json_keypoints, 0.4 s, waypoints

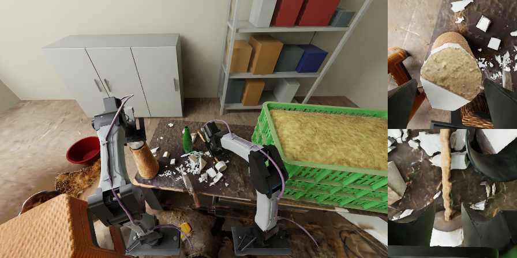R 393 -73 69, 43 1 -90, 38 -91 17, 33. L 333 331 277, 55 8 -83, 21 -98 4, 83. Camera -106 49 802, 70 1 -71, 0 -100 -1
{"right": {"points": [341.9, -73.9, 177.2, 382.9, -48.4, 64.2, 403.0, -96.7, 73.1]}, "left": {"points": [266.2, 321.4, 376.1, 343.3, 280.8, 278.9, 322.1, 381.5, 274.6]}}

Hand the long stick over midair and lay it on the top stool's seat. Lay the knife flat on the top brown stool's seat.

{"right": {"points": [341.9, -73.9, 177.2, 383.2, -49.1, 64.3, 402.8, -96.1, 73.0]}, "left": {"points": [228.6, 300.1, 398.9, 302.0, 261.4, 298.4, 279.8, 360.7, 295.5]}}
